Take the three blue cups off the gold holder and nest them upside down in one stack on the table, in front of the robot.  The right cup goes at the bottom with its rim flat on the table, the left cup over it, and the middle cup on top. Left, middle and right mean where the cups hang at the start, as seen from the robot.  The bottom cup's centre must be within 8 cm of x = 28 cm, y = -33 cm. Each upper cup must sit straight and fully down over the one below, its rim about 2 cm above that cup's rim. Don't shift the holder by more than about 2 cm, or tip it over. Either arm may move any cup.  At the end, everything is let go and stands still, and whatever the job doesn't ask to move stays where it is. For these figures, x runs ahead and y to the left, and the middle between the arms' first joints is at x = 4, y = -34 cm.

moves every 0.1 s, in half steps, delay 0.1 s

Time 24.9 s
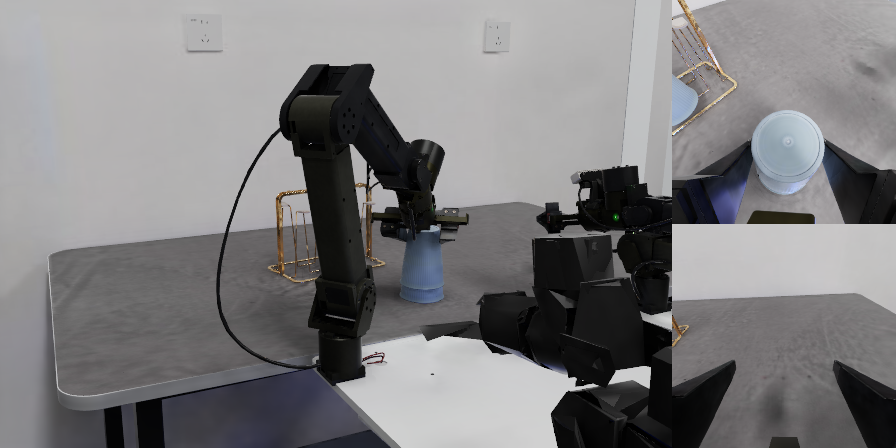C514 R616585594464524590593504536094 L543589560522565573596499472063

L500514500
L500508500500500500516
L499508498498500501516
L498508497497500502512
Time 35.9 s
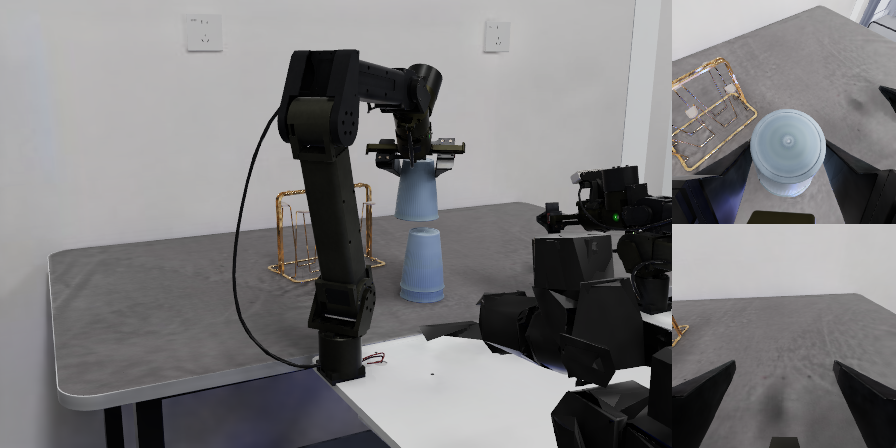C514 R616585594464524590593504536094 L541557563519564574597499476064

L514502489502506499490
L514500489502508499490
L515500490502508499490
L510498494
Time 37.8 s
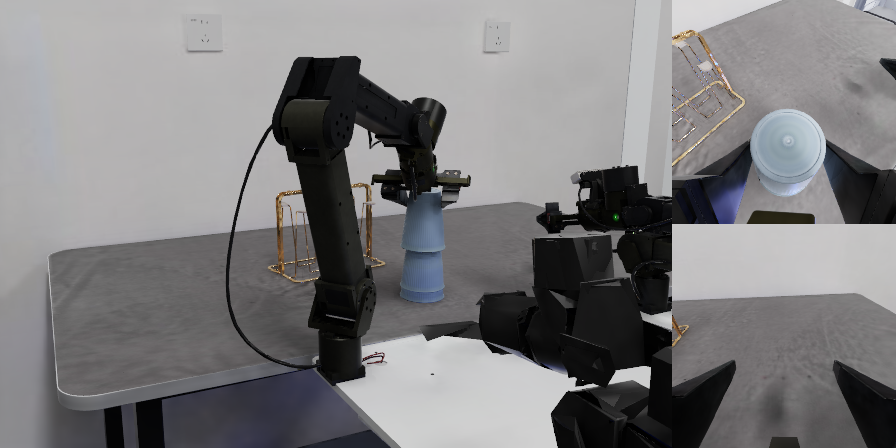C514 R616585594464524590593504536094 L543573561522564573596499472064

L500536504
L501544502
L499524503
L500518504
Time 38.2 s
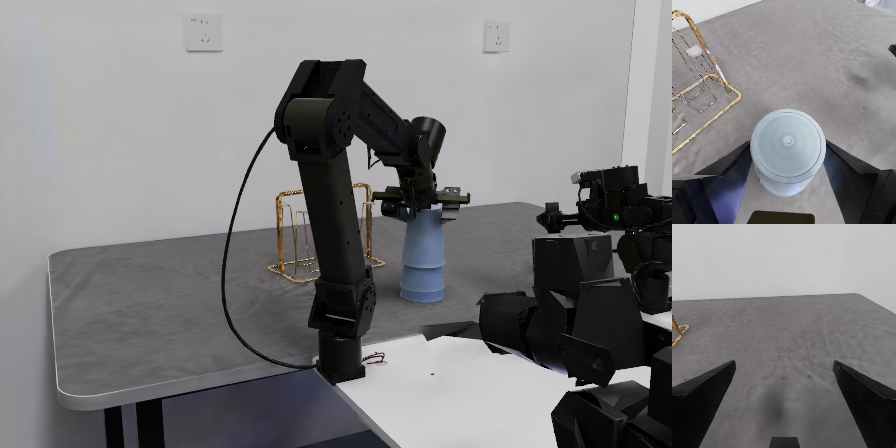C514 R616585594464524590593504536094 L543579561522564573596499471064

L500518504
L499522503
L498518501
L498516501
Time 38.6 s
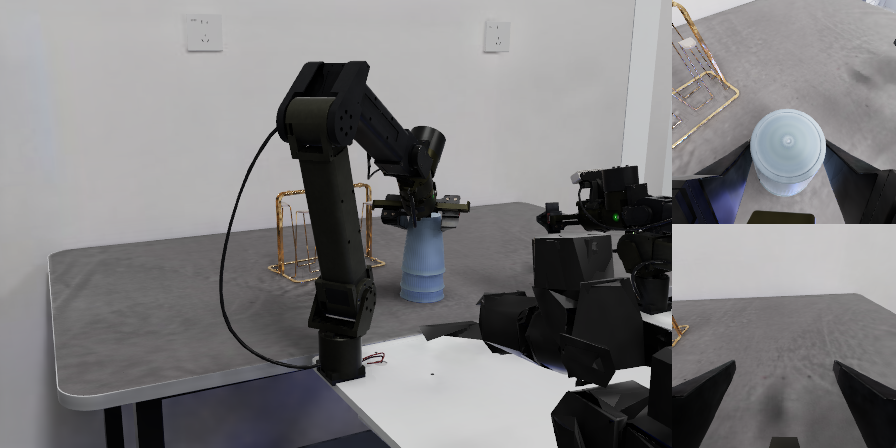C514 R616585594464524590593504536094 L543583561523564574596499471064

L499516503
L499516503
L499514503
L498508501500498500515
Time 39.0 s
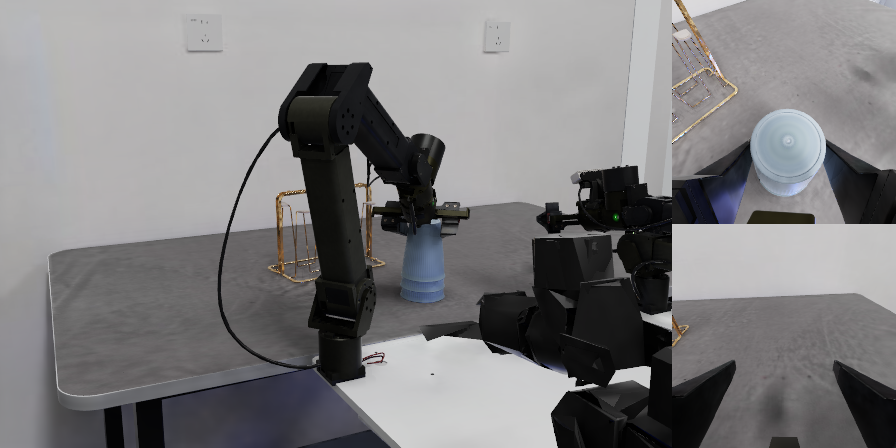C514 R616585594464524590593504536094 L544585561523563574596499472064

L497508499498498501515
L497508499497500502512
L497506499
L497504499
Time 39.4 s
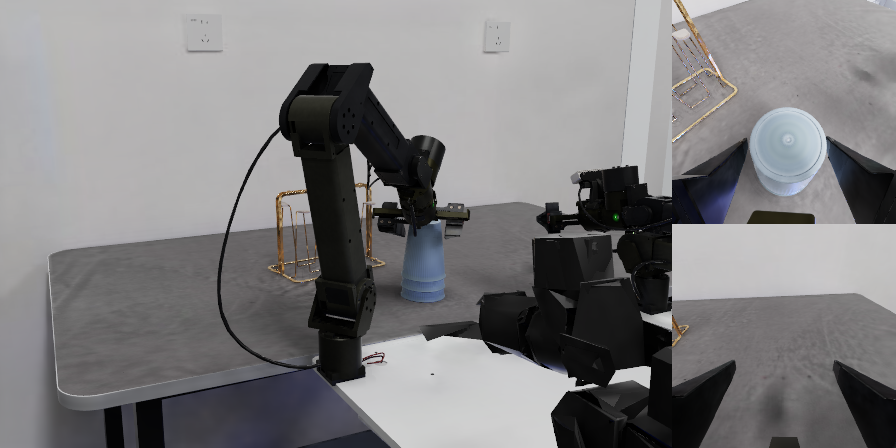C514 R616585594464524590593504536094 L544586561523563574596499472078

L497504499
L497504499
L497504499
L497504499
L497502499
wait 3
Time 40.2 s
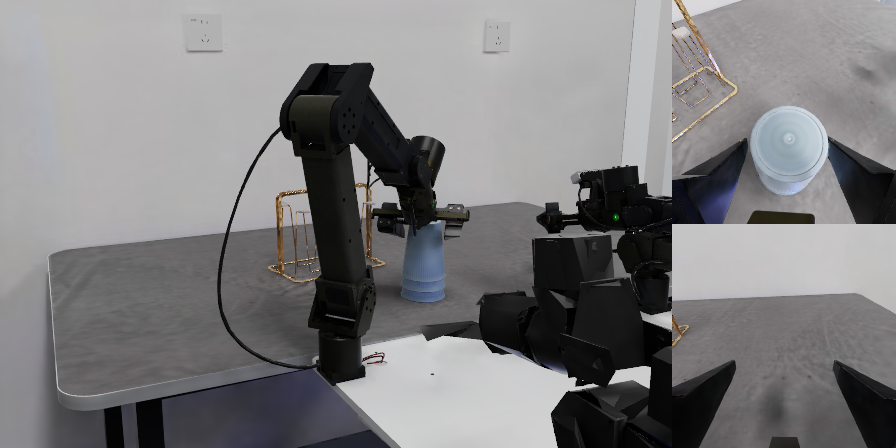C514 R616585594464524590593504536094 L543586561522564573596499472078

L497462495
L495422489
L495392484
L493394478
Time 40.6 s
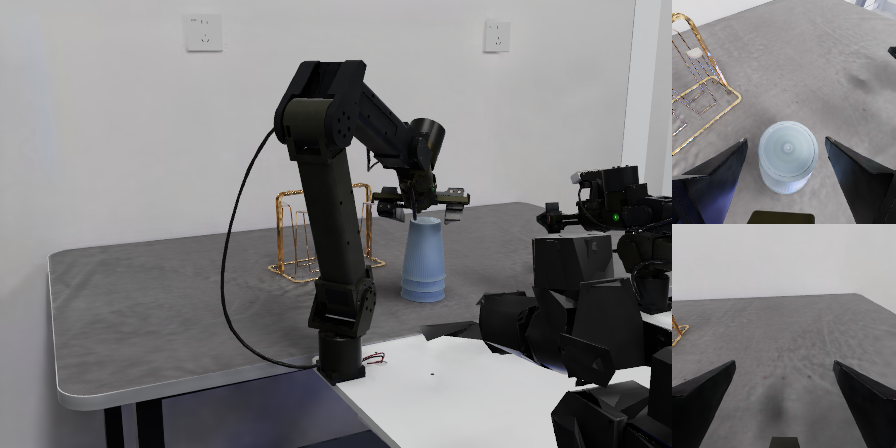C514 R616585594464524590593504536094 L543572560523562575596499471078

L494442483
L495486489
L496512493
L498506497
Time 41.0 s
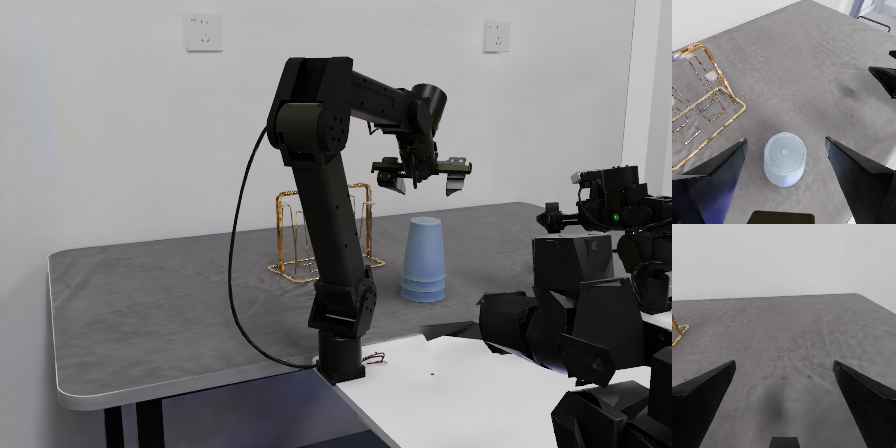C514 R616585594464524590593504536094 L543565558523564573596499471078

hold
hold
hold
hold
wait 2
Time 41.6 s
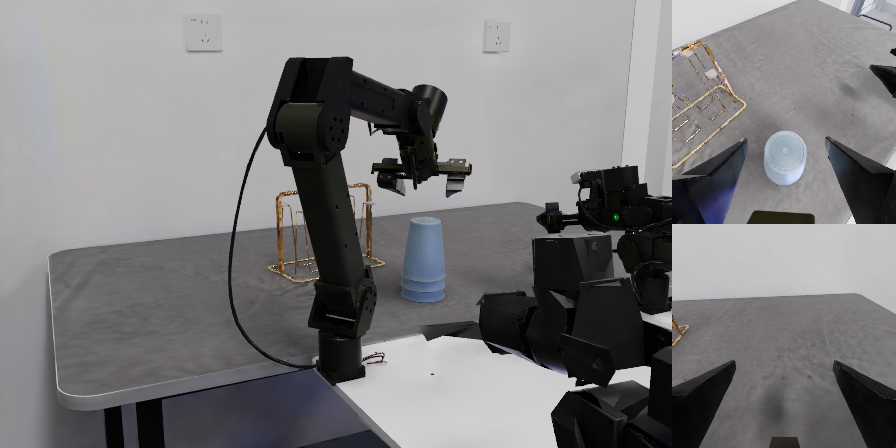C514 R616585594464524590593504536094 L543565558523564573596499471078

hold
hold
hold
hold
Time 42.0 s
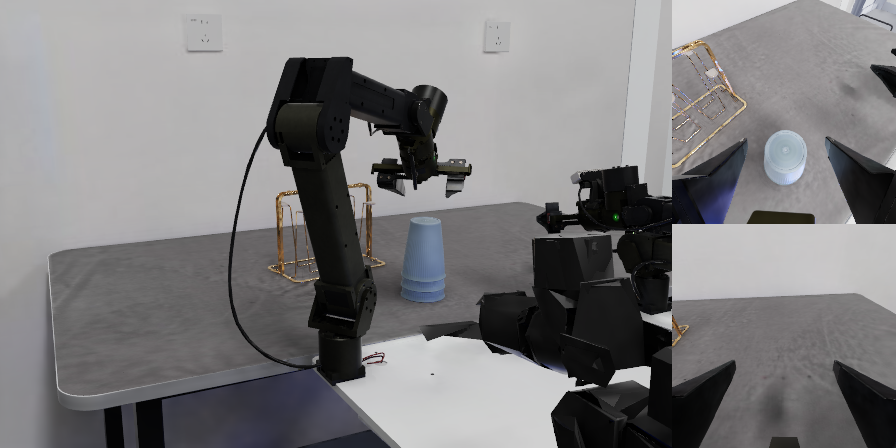C514 R616585594464524590593504536094 L543565558522564573596499471078

hold
hold
hold
hold
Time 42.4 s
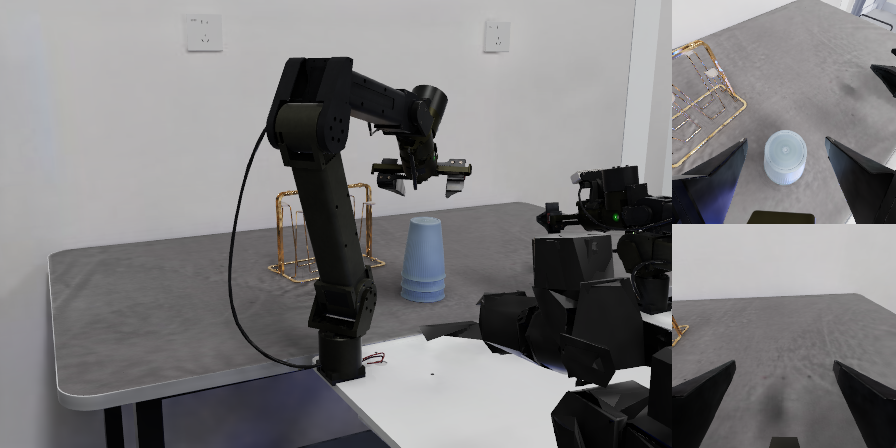C514 R616585594464524590593504536094 L543565558522564573596499471078

hold
hold
hold
hold
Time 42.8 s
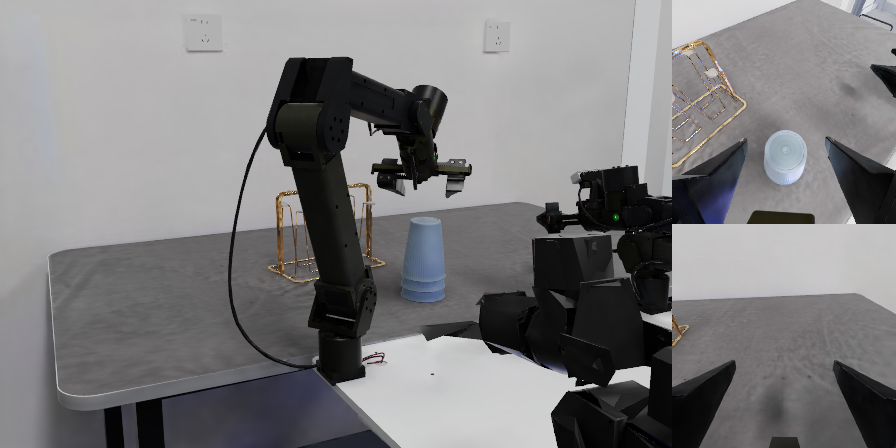C514 R616585594464524590593504536094 L543565558522564573596499471078

done
